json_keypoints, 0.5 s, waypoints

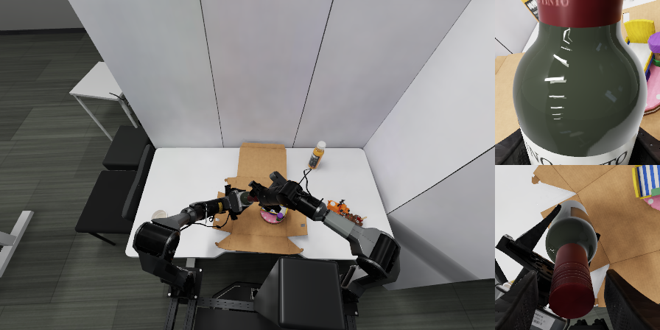R 266 34 261, 32 44 -84, -47 -70 -54, 50. L 311 84 149, 46 -73 -51, -86 -23 -46, 60. Camera -83 47 1022, 55 3 -84, 3 -100 -1
{"right": {"points": [227.3, -18.6, 361.4, 282.2, 58.0, 279.4, 249.4, 9.6, 241.8]}, "left": {"points": [255.6, 170.6, 209.4, 276.9, 74.4, 130.0, 345.9, 92.7, 167.0]}}

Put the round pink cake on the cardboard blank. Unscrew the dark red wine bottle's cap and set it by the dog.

{"right": {"points": [225.4, -22.0, 364.0, 274.6, 44.9, 274.8, 254.5, 15.6, 251.7]}, "left": {"points": [255.7, 170.8, 209.3, 294.6, 79.1, 139.4, 328.5, 88.1, 157.7]}}
